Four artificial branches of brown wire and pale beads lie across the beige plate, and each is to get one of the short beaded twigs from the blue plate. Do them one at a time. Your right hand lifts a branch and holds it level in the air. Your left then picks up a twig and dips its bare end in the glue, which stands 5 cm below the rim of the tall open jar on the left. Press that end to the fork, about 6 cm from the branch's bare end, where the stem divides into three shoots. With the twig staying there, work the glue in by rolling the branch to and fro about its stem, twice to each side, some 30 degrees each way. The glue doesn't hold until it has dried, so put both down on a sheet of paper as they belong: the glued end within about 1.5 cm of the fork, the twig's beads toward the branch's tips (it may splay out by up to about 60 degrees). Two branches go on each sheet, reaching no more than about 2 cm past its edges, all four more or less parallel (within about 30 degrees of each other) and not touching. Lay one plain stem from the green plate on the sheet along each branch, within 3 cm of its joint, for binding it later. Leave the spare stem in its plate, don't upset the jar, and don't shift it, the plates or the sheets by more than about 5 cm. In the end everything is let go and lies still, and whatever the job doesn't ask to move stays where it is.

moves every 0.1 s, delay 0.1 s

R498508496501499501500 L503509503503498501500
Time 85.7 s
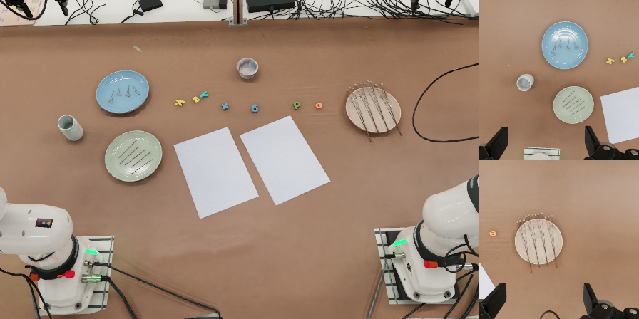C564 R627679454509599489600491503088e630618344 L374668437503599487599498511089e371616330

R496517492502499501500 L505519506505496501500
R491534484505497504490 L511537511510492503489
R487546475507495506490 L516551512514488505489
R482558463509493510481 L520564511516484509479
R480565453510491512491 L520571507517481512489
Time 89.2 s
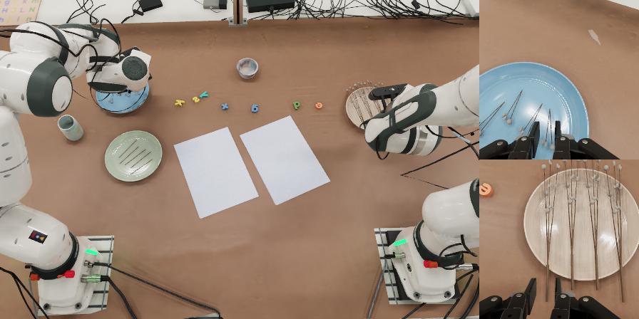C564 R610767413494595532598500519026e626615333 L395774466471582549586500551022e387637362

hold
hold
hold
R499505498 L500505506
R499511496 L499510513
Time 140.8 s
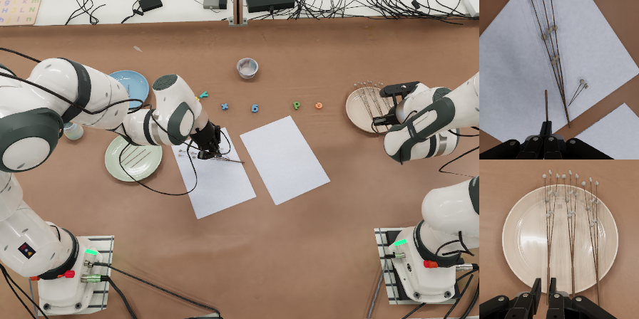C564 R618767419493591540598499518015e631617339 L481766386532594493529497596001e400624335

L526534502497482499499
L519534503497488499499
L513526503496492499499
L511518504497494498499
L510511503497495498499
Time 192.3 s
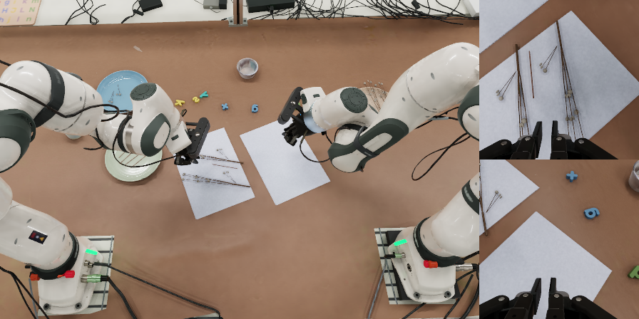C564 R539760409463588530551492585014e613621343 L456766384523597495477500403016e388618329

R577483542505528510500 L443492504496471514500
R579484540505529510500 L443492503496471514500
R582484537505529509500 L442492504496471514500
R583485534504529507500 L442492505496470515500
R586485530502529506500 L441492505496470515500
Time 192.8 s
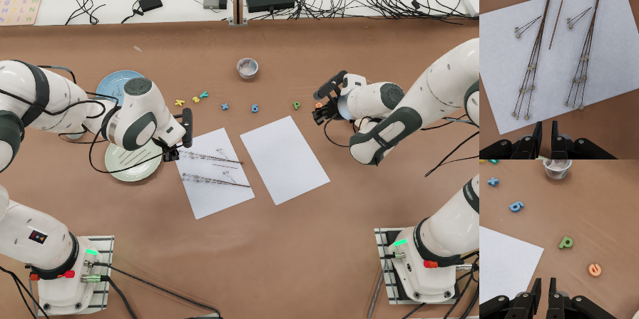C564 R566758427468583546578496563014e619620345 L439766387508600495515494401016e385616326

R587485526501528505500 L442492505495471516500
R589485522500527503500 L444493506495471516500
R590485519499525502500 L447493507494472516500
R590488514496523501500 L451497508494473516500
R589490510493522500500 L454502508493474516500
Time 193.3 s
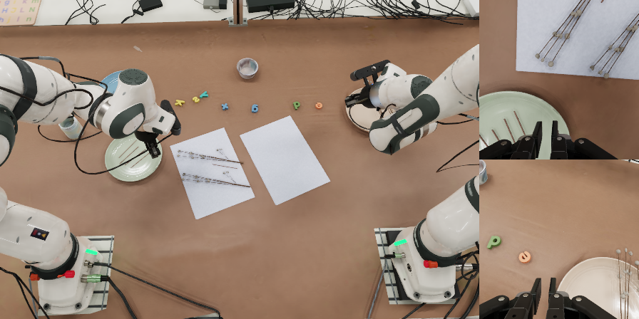C564 R597756438481583553594500534014e626619345 L421766389492599488551494414016e382616327

R582497498491518499500 L460515507493478515500
R575502489491515498500 L465529506492480515500
R557510474492510498500 L475541505493486512500
R541517463493505498500 L484549503493491510500
R522520456493501498500 L492544502495495507500
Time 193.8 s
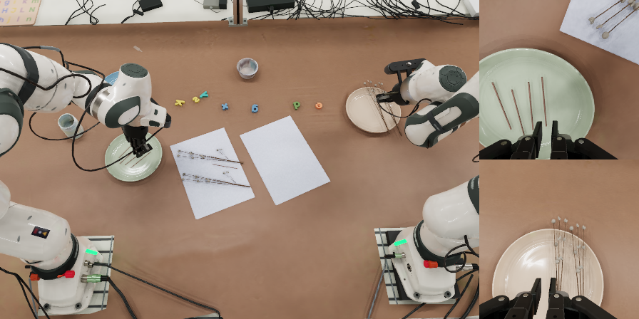C564 R623760435492589545599500516014e634618342 L408772390479596479570500429016e383619335

R511522452494499499500 L497536502496498504500
R506517459496498499500 L499522503498499502500
R505511468 L499510503
R502503481 L498502503
R501499490 L498499502
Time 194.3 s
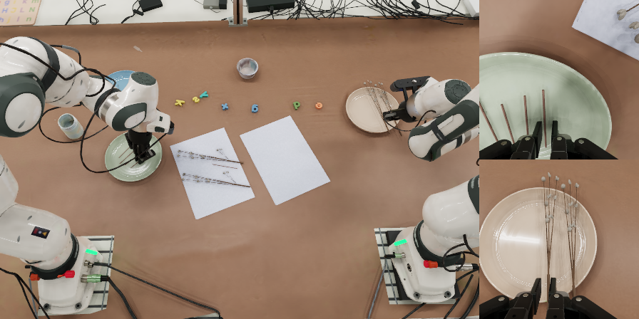C564 R626768422493592538599501517014e635618342 L408782390477594476572499430016e385624346

R501496496 L498499501
R502495498 L497499500
R502495498 L498499499
R502495498 L498499499
R502495498 L499499498
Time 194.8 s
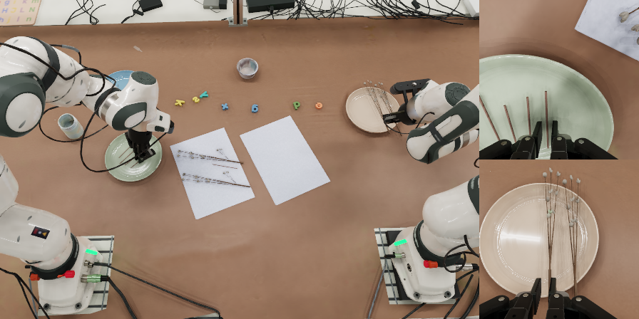C564 R626768422493592539599501517014e635618342 L408781391477594476571500430016e385624346

R502496498 L499499498
R501496499
R501496499
R500497500
R500498500
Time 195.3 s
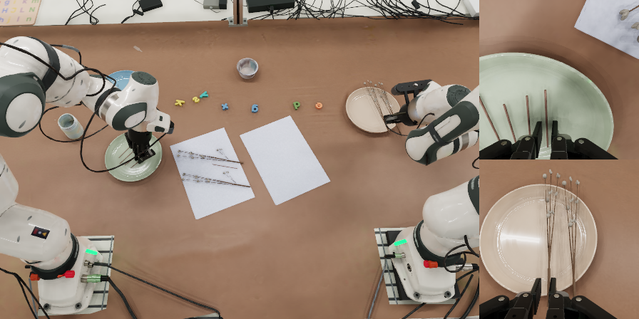C564 R627767421493591540598500517014e635618341 L407781390476594476571500430016e385624346

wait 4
L500501501
L500502501
L500504502
L500505502
L500506503
L500508503
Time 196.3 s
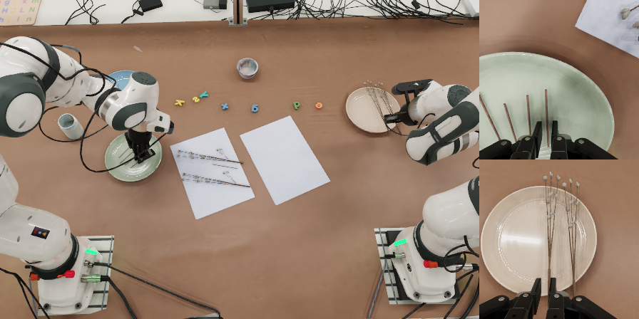C564 R627767421493591540599500517014e635617341 L407781391476594476571500430016e385624346

L501509504
L501510504500500500500
L502512504
L503513504
L503514504
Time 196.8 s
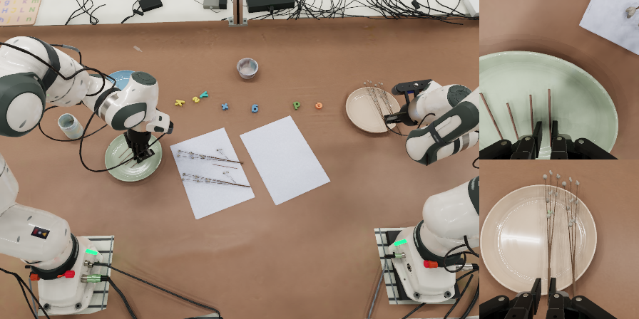C564 R627767421493591540599500517014e635617341 L406782391475594476571501430016e385624346

L504514505
L504515505500500500500
L504517506
L504517506500500500485
L503517506500500499485
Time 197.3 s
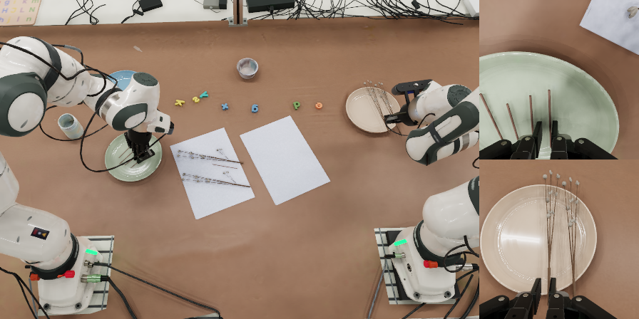C564 R627767421493591540599500517014e635617341 L406782391474594477571502430016e385625346

L503517506500500499485
L505517503
L505517502
L505517502
L505509502
L505502502
L506483502
L506464502499499498499
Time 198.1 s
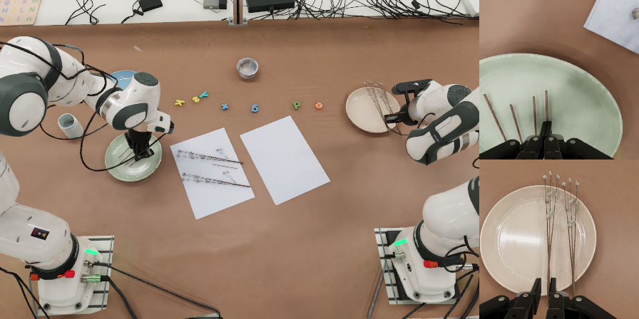C564 R627767421493591540599500517014e635617341 L406782392473594477571503430001e385624345

L513453498499493498499
L521446492499487497499
L532455486500480496499
L539468482500475497499
L544483479499470497499
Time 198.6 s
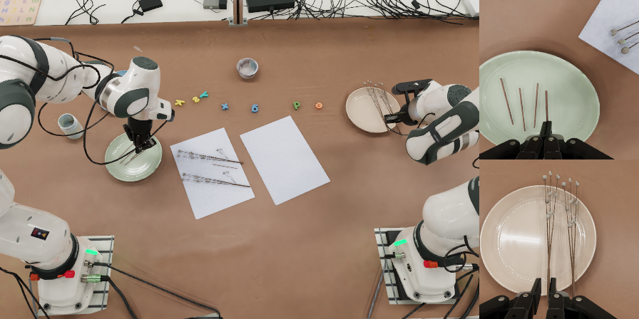C564 R627767421493591540599500517014e635617341 L412767392477594474582504442001e384620338

L547494478499468497499
L548500479498467497499
L549502480498466497499
L550503482498466497499
L551504484499466496499
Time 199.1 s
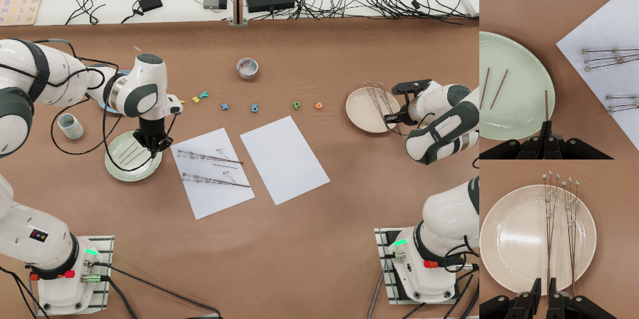C564 R627767421493591540599500517014e635617341 L428764384489594468598504479001e386619335

L552505486499466496499
L552506486499465496499
L552507485499465496499
L551509485499465497499
L549509484500465497499
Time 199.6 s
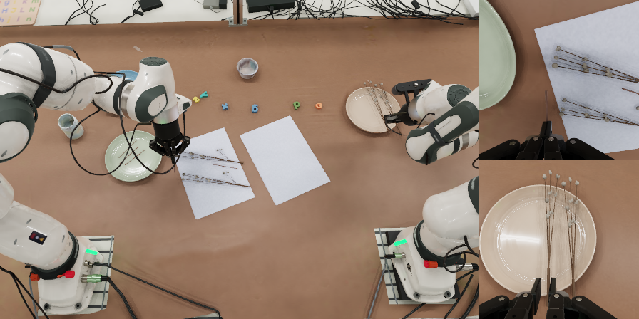C564 R627767421493591540599500517014e635617341 L445764379505594467598503521001e388619334

L548509484500465497499
L547509484500465497499
L546508484500465498499
L545508485500465498499
L544508485500465498499
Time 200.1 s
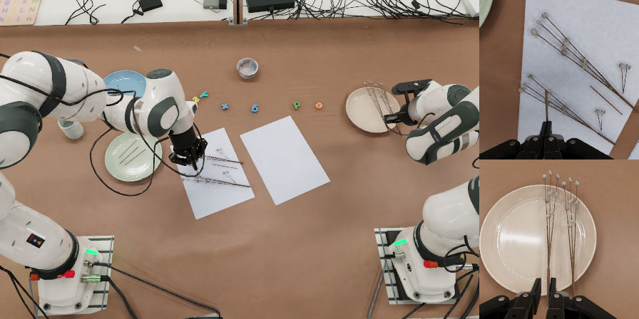C564 R627767421493591540599500517014e635617341 L463764374518595473581502559001e391619332

L544508486500465498499
L543508486500464498499
L542508487500464498499
L542509487500464498499
L540512488499466498499
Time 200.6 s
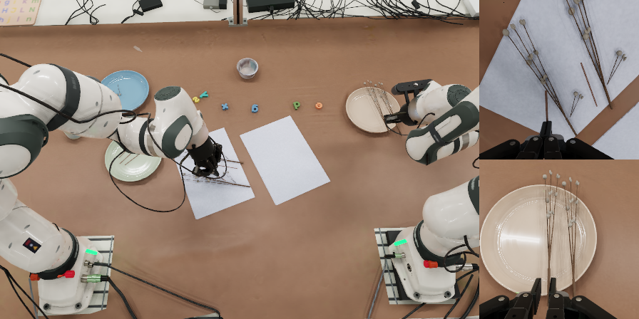C564 R627767421493591540599500517014e635617341 L480765368529594484549500587001e396620330

L538515489499467499499
L532524493499471499499
L527531496499475499499
L518533502500483499499
L510533507500489499499
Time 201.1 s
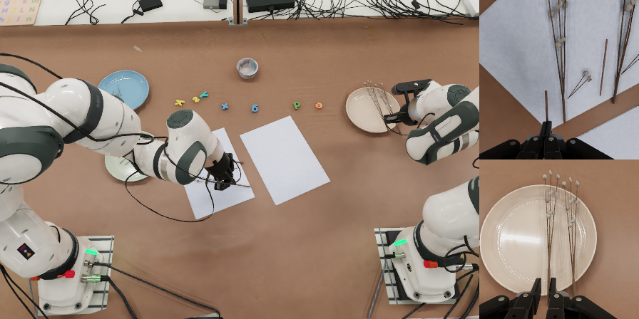C564 R627767421493591540599500517014e635617341 L492770362532594494520500598001e403624331

L505525510500493499499
L503516511499495499499
L502509510500496499499
L501505510500497498499
L500504509500497498499
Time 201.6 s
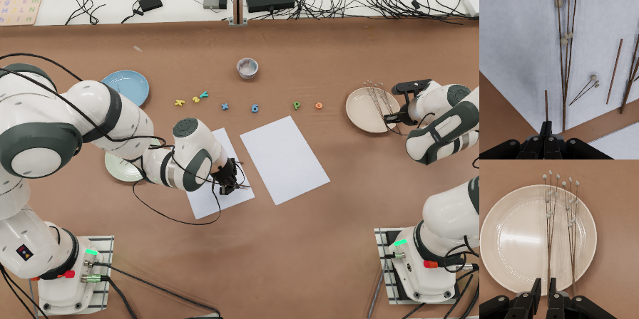C564 R627767421493591540599500517014e635617341 L493774362533594494516500599001e407627334

L499505508500497499499
L500505506
L501505504
L501504503
L501502502
